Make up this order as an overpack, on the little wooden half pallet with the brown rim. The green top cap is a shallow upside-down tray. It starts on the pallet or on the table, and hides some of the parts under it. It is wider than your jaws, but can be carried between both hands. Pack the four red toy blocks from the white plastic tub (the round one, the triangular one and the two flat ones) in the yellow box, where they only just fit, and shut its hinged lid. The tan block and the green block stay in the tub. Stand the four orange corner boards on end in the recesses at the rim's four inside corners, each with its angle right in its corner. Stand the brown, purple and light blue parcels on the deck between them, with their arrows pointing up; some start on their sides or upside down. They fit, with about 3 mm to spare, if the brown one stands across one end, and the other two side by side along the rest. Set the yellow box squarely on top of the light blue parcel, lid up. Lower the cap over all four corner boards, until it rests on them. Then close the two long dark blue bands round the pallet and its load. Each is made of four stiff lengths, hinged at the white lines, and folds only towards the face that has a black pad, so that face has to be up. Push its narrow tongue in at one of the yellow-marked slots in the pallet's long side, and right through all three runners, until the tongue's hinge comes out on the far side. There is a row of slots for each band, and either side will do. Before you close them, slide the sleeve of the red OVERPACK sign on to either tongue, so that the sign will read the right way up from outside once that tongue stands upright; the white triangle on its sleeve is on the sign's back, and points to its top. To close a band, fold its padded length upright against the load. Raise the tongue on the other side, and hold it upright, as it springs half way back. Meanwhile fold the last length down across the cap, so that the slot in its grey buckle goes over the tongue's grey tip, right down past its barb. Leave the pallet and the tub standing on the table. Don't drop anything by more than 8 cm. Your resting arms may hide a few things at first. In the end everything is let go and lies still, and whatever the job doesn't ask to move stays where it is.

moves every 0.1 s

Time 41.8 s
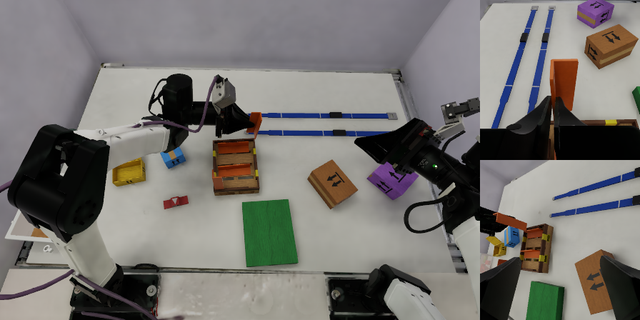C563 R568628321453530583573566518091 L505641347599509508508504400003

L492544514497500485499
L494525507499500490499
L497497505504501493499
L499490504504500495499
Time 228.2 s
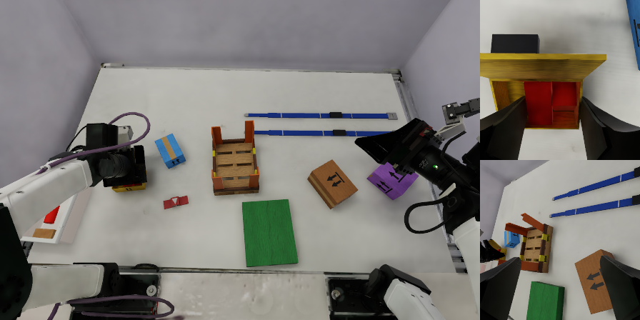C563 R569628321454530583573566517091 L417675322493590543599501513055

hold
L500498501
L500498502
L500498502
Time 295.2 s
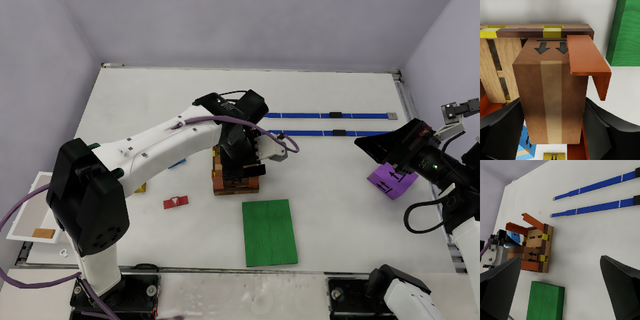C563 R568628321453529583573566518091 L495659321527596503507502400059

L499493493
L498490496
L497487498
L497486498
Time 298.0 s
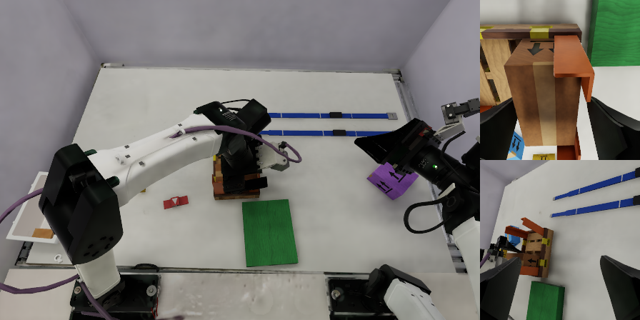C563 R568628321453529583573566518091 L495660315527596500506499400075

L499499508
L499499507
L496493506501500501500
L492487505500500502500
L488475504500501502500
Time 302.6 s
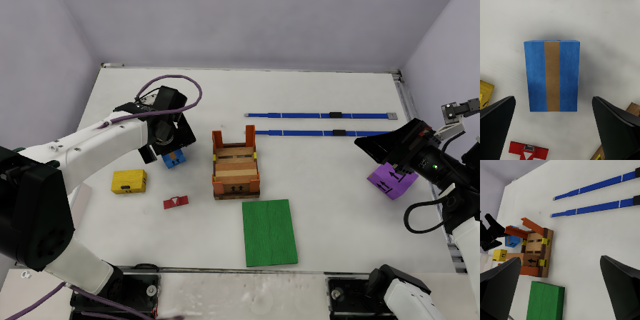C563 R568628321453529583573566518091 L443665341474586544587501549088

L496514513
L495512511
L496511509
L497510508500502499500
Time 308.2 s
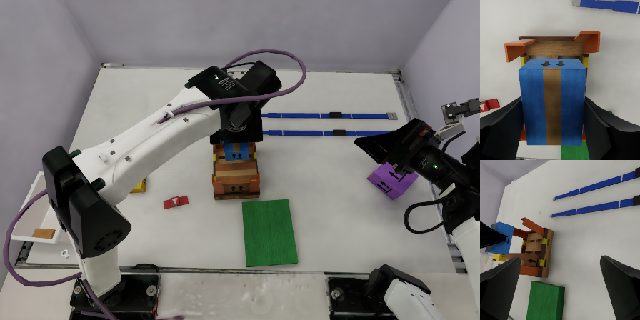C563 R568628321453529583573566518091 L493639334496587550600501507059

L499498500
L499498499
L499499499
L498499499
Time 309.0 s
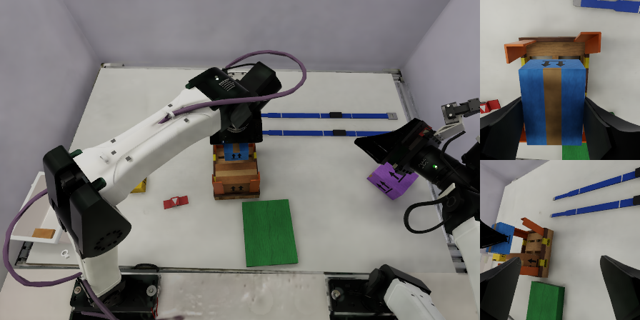C563 R568628321453529583573566518091 L492639334495587550600502506059

L500496500
L500496499
L500497499
L500496500
L499497500
hold
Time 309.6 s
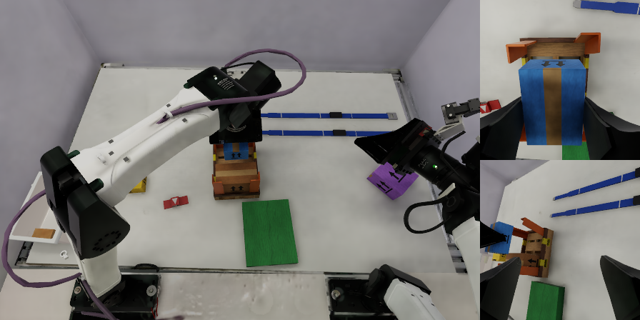C563 R568628321453529583573566518091 L492638334496586550600501506059

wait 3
L501510505501501499490
L503519510502501497490
L502530514
L502535519501500498490
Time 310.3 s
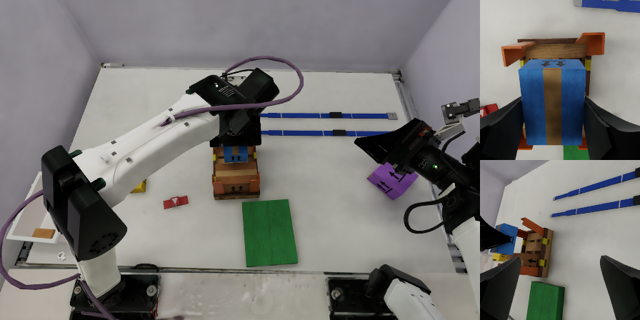C563 R568628321453529583573566518091 L492643334496586551600502505059

L502526519
L505525514
L507531507
L506536502
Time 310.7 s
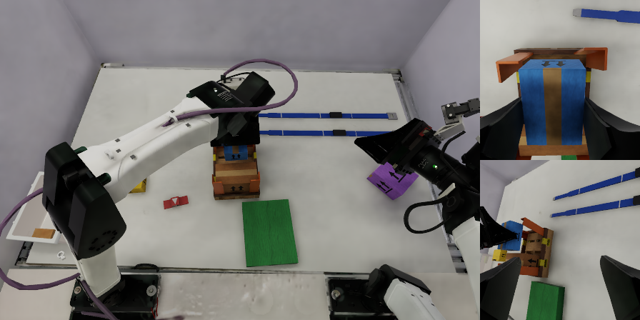C563 R568628321453529583573566518091 L492648337497585553600500506059

L506531501
L506527501
L505526501498501500490
L502526500497501501490
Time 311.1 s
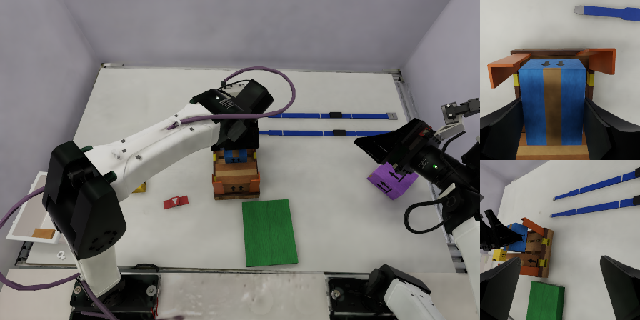C563 R568628321453529583573566518091 L492652337497585553600499506059

L502525499497501501490
L502525499497501501490
L501526497497501501490
L501524498497501501490
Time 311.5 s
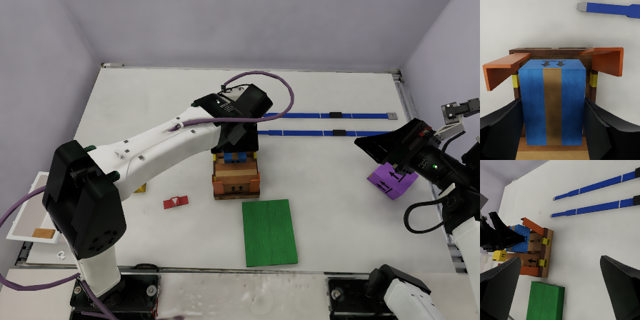C563 R568628321453529583573566518091 L491655337497585552600500506059

L502521499497501501490
L503516500
L504515500
L503515500
L503515500
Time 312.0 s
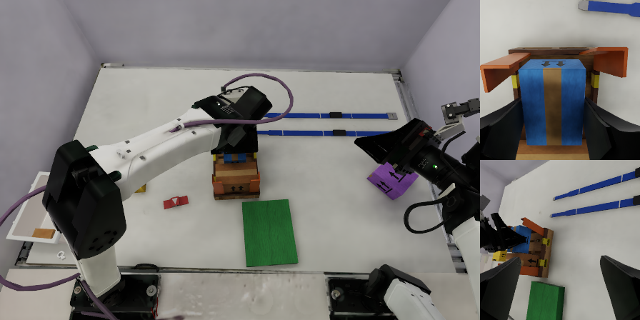C563 R568628321453529583573566518091 L491655337497585552600500506059

L502515499497501501490
L502515498497501501490
L501512498497501501490
L501506498
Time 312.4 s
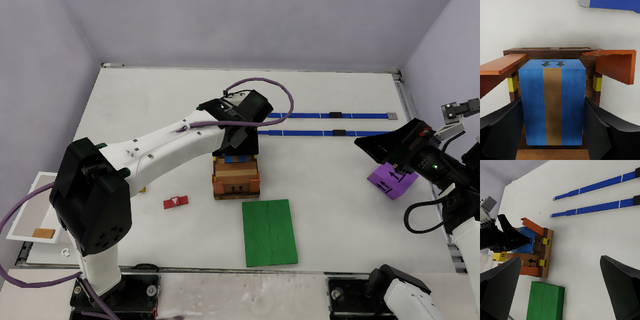C563 R568628321453529583573566518091 L492659337496586550600502506059

hold
L501498499
L500498500
L500498500
L500498500
L500498500
L500498500
L499498500
L500498500
L500498500
L500498500
L499498500
L500498500
L500498500
hold
L499498501
L502504502501499499490
L505509502501498499490
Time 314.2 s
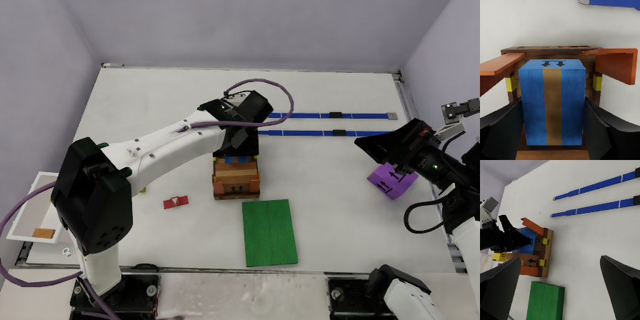C563 R568628321453529583573566518091 L492660337496587550600501505059

L507512503
L509513503
L510514502
L512514501
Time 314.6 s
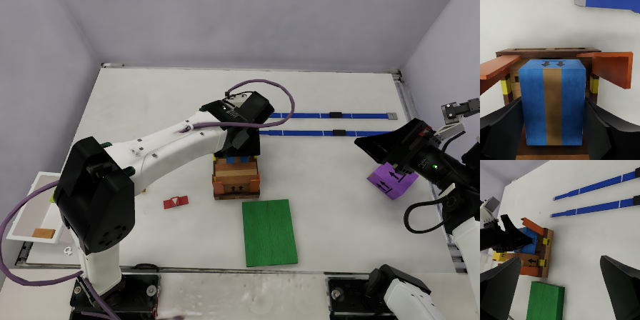C563 R568628321453529583573566518091 L493661337497587550600501505059

L513510501500499501490
L514505504
L515502505
L511501504
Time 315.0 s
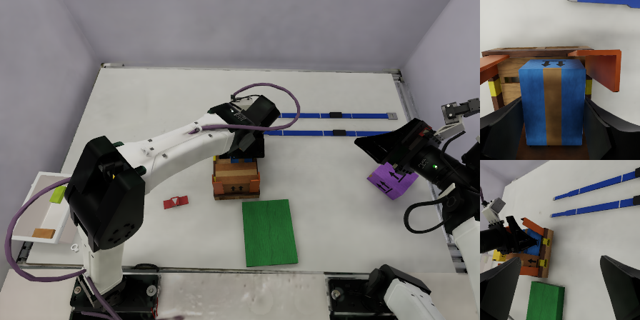C563 R568628321453529583573566518091 L496663337497587550600501504059

L507502503
L503502503
L503502503
L503502503
L503501504
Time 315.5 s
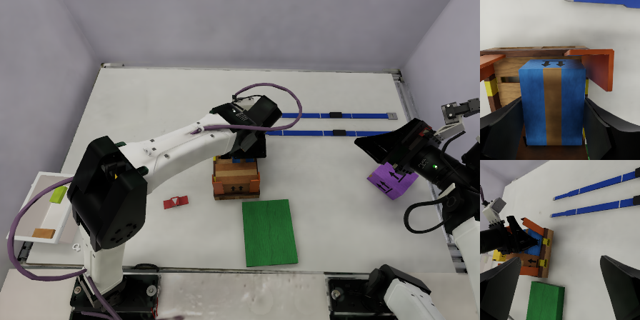C563 R568628321453529583573566518091 L497663337497587550600501505059

L503501503
L501501502
hold
hold
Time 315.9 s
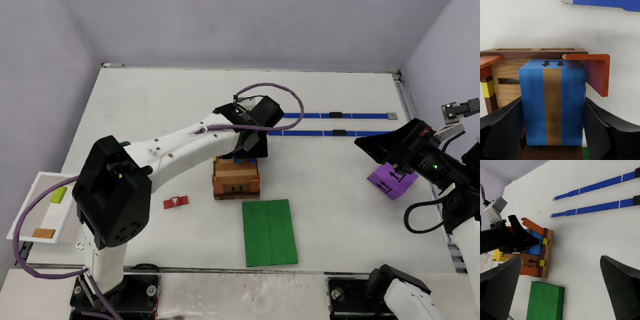C563 R568628321453529583573566518091 L498663337496586550600501506059

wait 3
L502502502500501499490
L504503503501501499490
L505505505502501498490
L506506505502501498490
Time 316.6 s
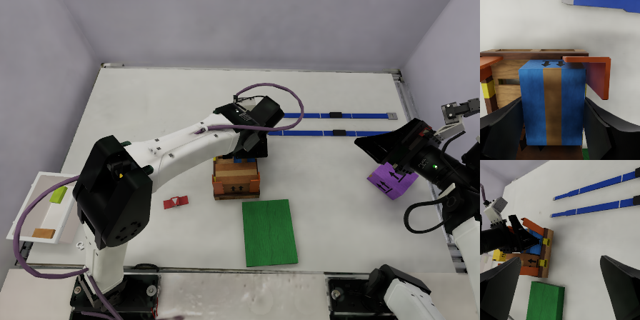C563 R568628321453529583573566518091 L498664337496586550600501506059

L505508503
L504510502501500499490
L503513501
L503513501501500500490
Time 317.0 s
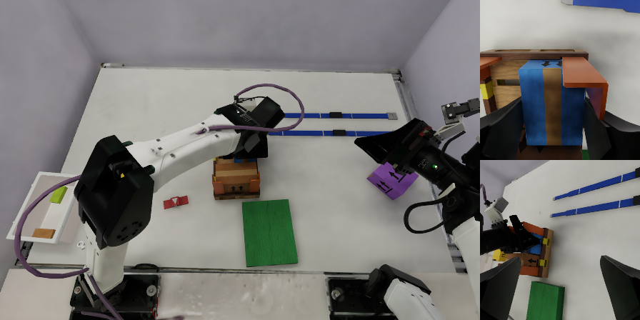C563 R568628321453529583573566518091 L498664337495586551600502506059

L502509500
L501505499500501501490
L501503499
L501504499
L501503499
L501503499
L501503499
L501503499
L501503499
L501503499
L500502499
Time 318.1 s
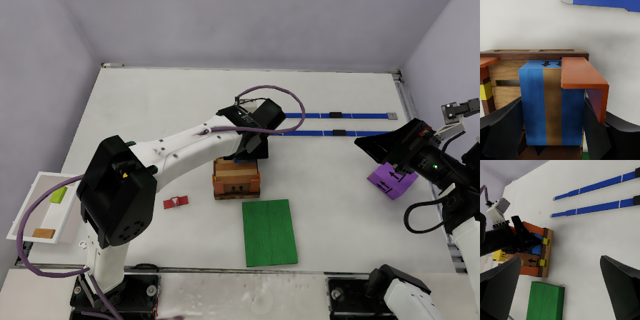C563 R568628321453529583573566518091 L498665337495586551600503506059

L500502499
hold
hold
hold
L500502499
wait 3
L500502499499500499514
L500502499499500499506
hold
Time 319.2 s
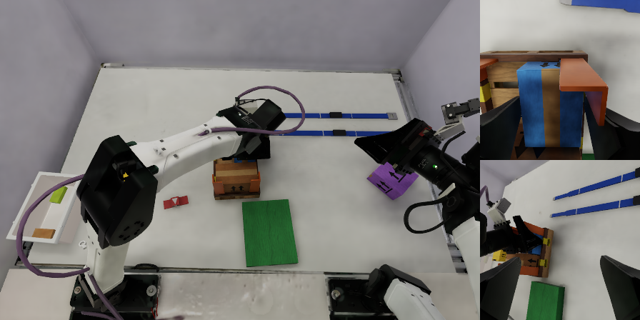C563 R568628321453529583573566518091 L498666338495586551600502506067

hold
L499499498
L498500498
L498499498
L498495497
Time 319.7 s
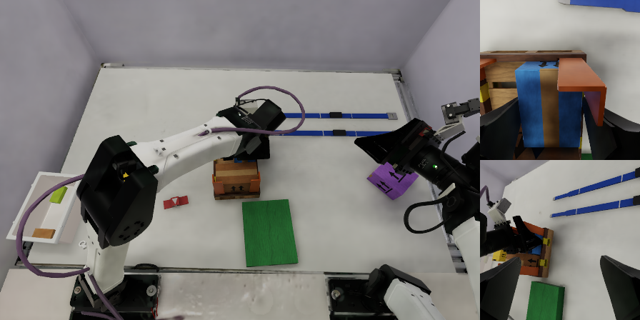C563 R568628321453529583573566518091 L499666337496586551600502506065

L497490496500499500500
L496483493500499501500
L495476491501500502500
L497463490501501502505
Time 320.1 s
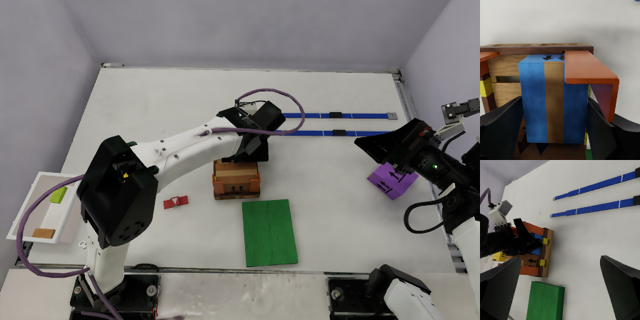C563 R568628321453529583573566518091 L497667336494587548600504505065

L499449491502501500505
L497434495501510496505
L492426496500519493500
L471434495502534493500
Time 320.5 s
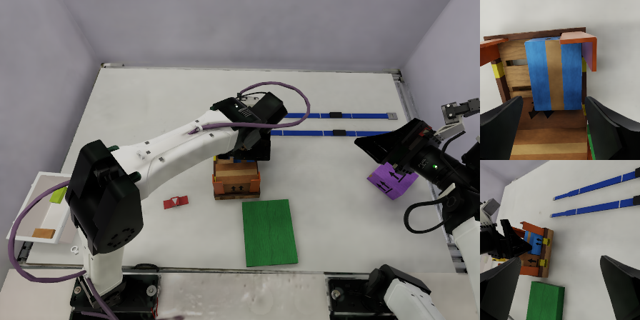C563 R568628321453529583573566518091 L497655332500589546600503494070

L452444496505545494500
L429464492506551497505
L423478489506555499505
L424489482504558500507
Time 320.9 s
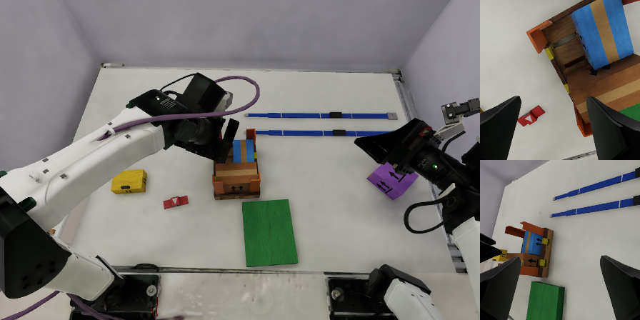C563 R568628321453529583573566518091 L473645328520589541590500456075

L424496475502559500500
L425496474502560499506
L426495472503560499500
L421495480504558503508
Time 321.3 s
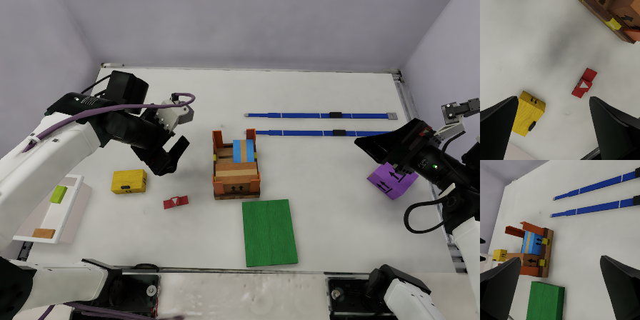C563 R568628321453529583573566518091 L446645324534590527561501421082

L416498486505556507505
L422519484502551506500
L430536483500548502500
L447548491500537500500
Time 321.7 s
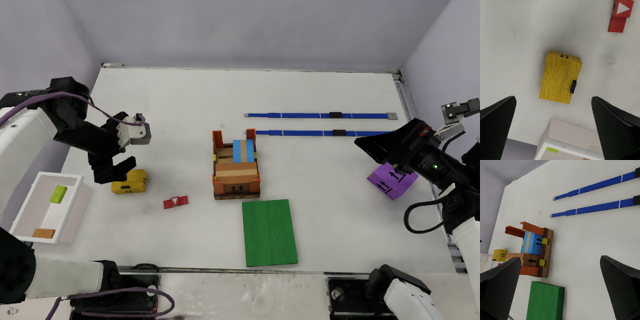C563 R568628321453529583573566518091 L419651321536592514527504404086

L462552496501526498500
L483543496500517496500
L494532499500510496500
L500517500500506496500
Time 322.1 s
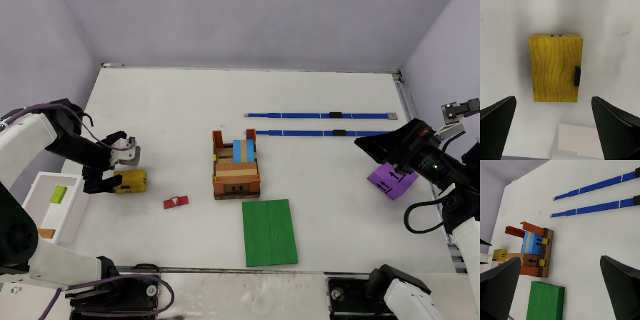C563 R568628321453529583573566518091 L412665319537593505510501401086

L503509500500503496500
L503503499500501496500
L504502498500501496500
L504502497499500496500
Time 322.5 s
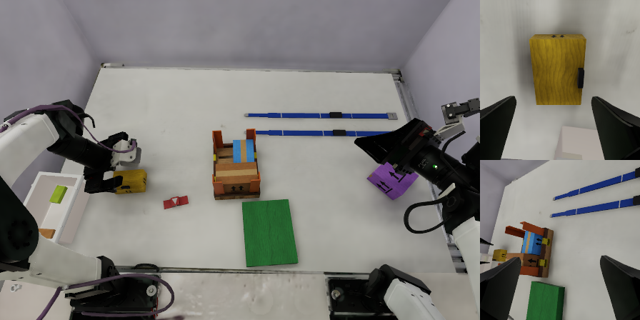C563 R568628321453529583573566518091 L412666320537593505508502400086

L504502496499500496500
L503502497499500496500
L503502496499500497500
L502501497
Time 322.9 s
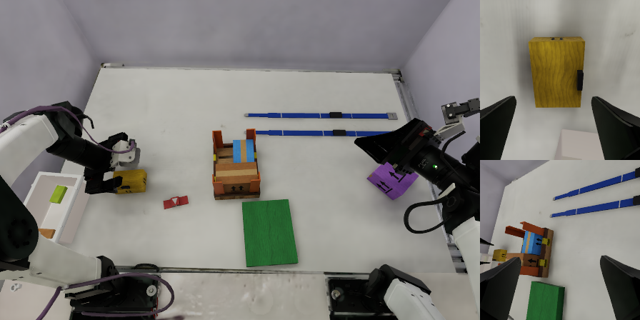C563 R568628321453529583573566518091 L412666319540591505508502400086

L502500497
hold
hold
hold
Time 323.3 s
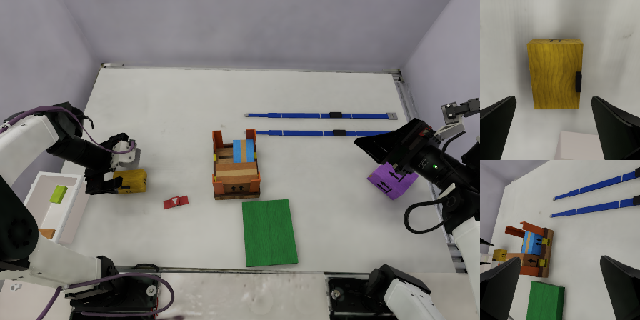C563 R568628321453529583573566518091 L413666319541591505508502400086

hold
hold
hold
hold
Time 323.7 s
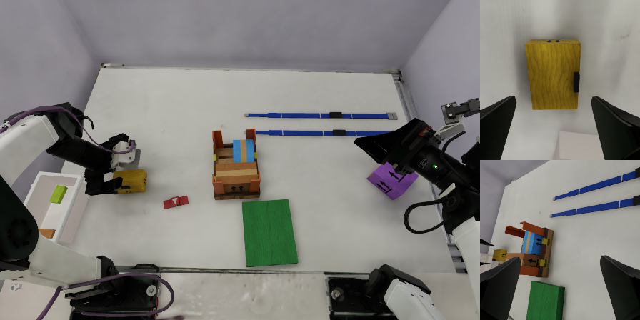C563 R568628321453529583573566518091 L413666319541591504508501400086

hold
L502507503
L505513504
L507517506501500501500
L507518507
L506514509503499501500
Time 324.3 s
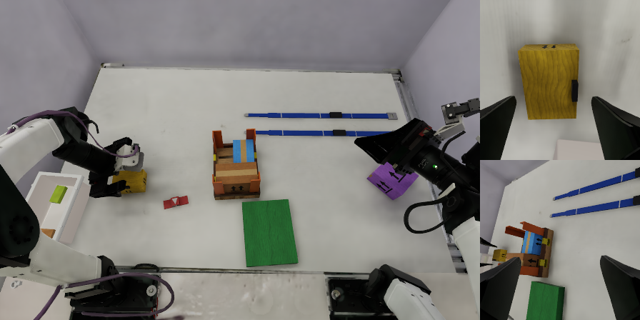C563 R568628321453529583573566518091 L414670318541591503507500400086

L504512508503499501500
L503511506
L504511504
L505511502500499500500
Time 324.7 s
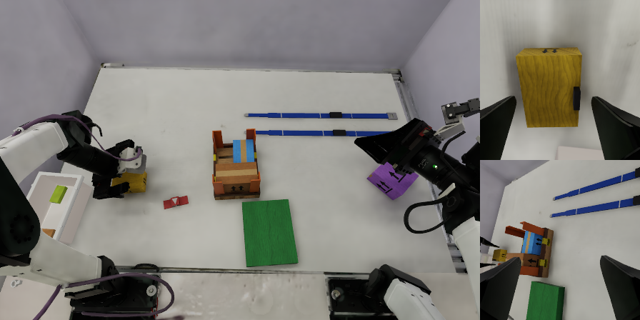C563 R568628321453529583573566518091 L415673318541591504508501400086

L505510502
L504507504
L503505504
L503503505
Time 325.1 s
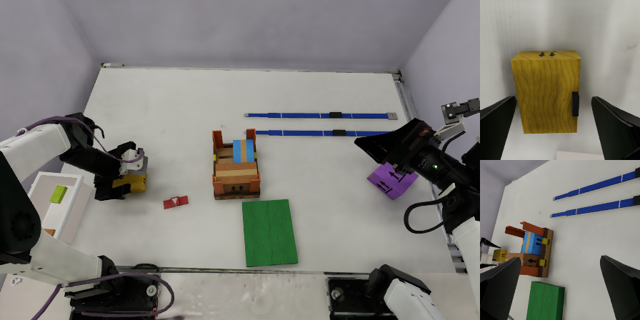C563 R568628321453529583573566518091 L415674318541591503508500400086

L503502504
L503502504
L503502504
L503502503
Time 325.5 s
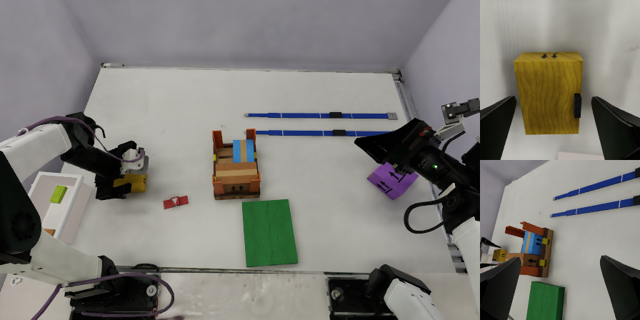C563 R568628321453529583573566518091 L415675318541591503508500400086

L502502502
hold
hold
hold
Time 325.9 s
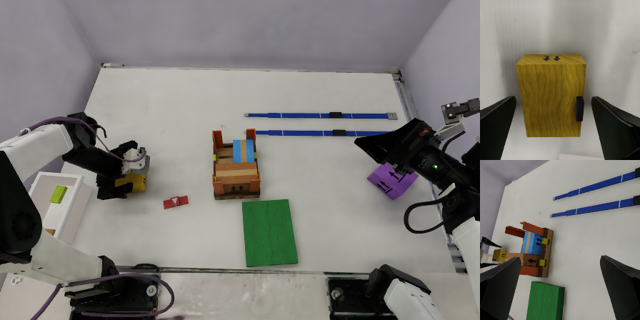C563 R568628321453529583573566518091 L416675319541591504509501400086

hold
hold
L500500500500501500464
L500500500500501500464
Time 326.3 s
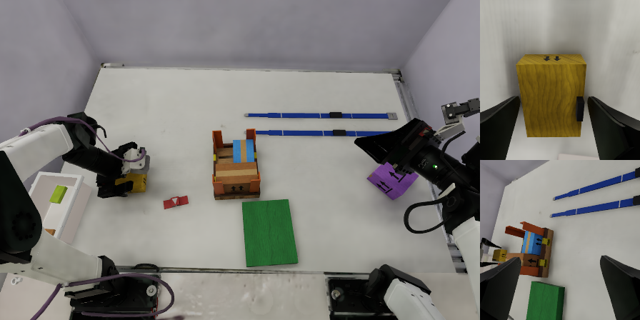C563 R568628321453529583573566518091 L416675319541591504509501400068

L500500500500501500474
L500499500500501500492
L500499500500501500491
L500499500500501500491
L501492498499500500490
L501484496498500500490
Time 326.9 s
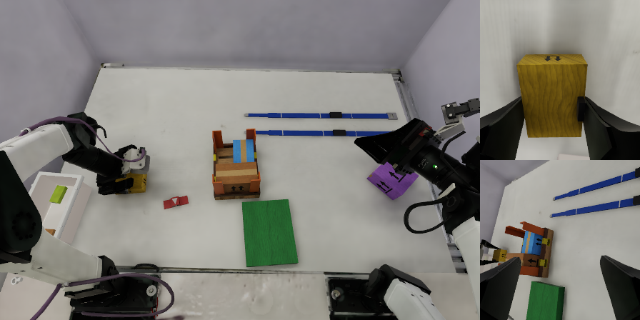C563 R568628321453529583573566518091 L416675319541591504509500400060

L503469493497499499490
L504454491496497499490
L510436497498492499490
L517424500500487498490
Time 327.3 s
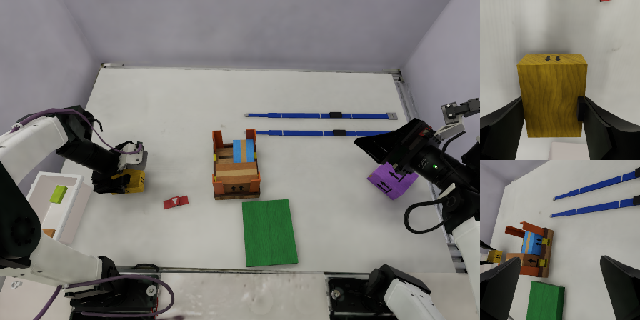C563 R568628321453529583573566518091 L417666317542591500510496401060

L523415500500481500490
L525411498499476502490
L533416503499466503490
L539422509501457504490
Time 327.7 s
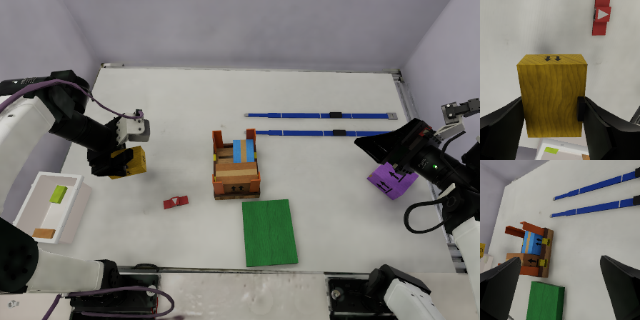C563 R568628321453529583573566518091 L427643320540591510528498404060

L554441518504447502490
L564456528509440499490
L571473531509436499490
L575481534509432499490
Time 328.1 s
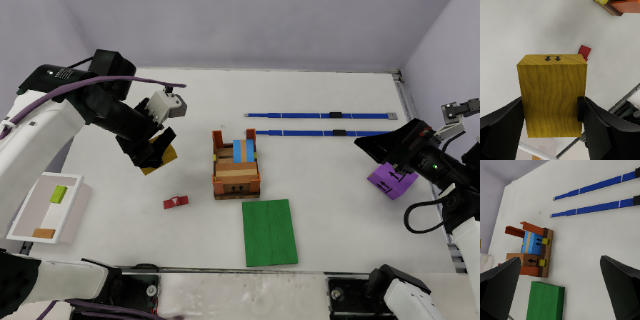C563 R568628321453529583573566518091 L448634321530593521563497422060

L574484531508431500490
L574488527506430502490
L574489527507431502490
L573487526509434502490
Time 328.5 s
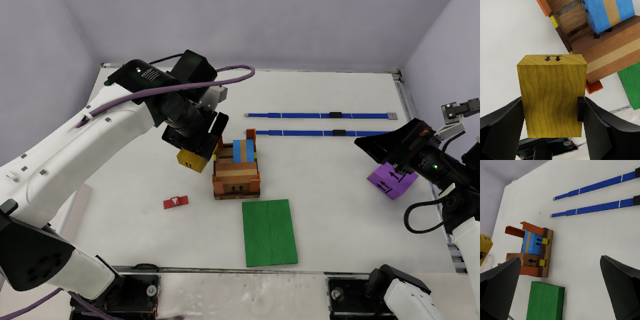C563 R568628321453529583573566518091 L475635323511595530593501462060

L566489527510444499490
L557492526509454497490
L527506526509468498490
L505518528509479500490
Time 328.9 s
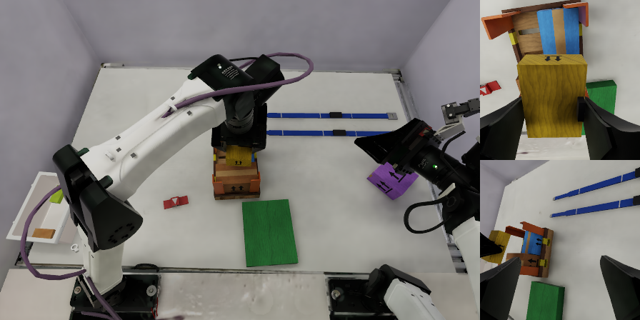C563 R568628321453529583573566518091 L495639326501594533600501496060

L490513523509486501490
L490502522510491500490
L494489525512493498490
L495485523512494498490
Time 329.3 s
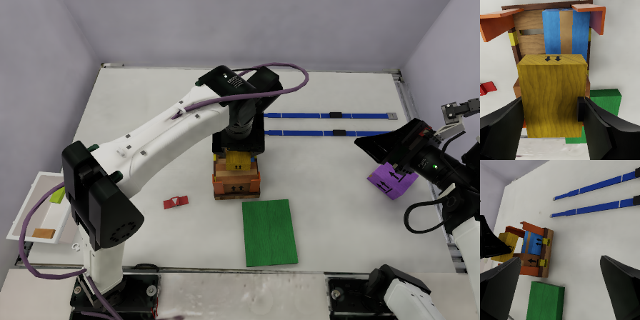C563 R568628321453529583573566518091 L494644327498595532600502501060

L493486520511494499490
L492486519511494500490
L492486517510495500490
L493487512508496500490
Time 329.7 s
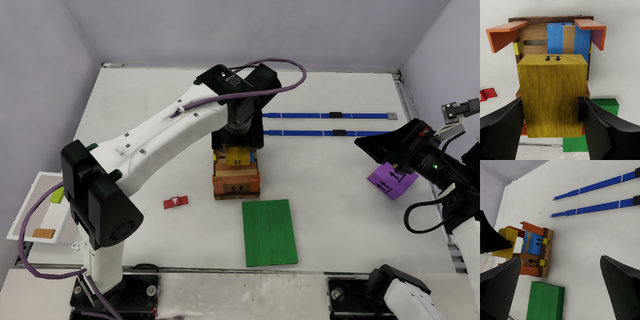C563 R568628321453529583573566518091 L493644331496593537600502505060

L496487507506498499490
L498490502503499499490
L500495500
hold
